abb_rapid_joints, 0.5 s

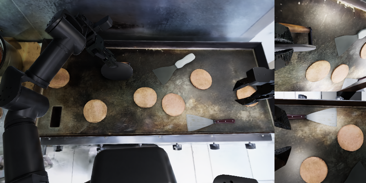R joints -57 -101 46 -114 -19 15 89, 337 -451 173, 0 17 -99, 100 1 0, 40. L joints -80 25 -69 -61 21 43 -90, 524 63 79, -29 -59 -76, -93 -1 37, 13. Camera 150 1 801, 31 -5 -95, -2 -100 5
T_ROB_R: MoveAbsJ [-56.6,-101.4,46.3,-114.2,-19.5,15.4,89.3], vmax, fine, tool0;
T_ROB_R: g_MoveTo 39.6;
T_ROB_L: MoveAbsJ [-79.8,25.1,-69.0,-61.5,20.8,43.3,-90.3], vmax, fine, tool0;
T_ROB_L: g_MoveTo 12.6;

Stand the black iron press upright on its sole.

T_ROB_R: g_MoveTo 40.3;
T_ROB_L: MoveAbsJ [-79.5,43.7,-64.1,-86.8,26.1,52.0,-78.7], vmax, fine, tool0;
T_ROB_L: g_MoveTo 0.0;
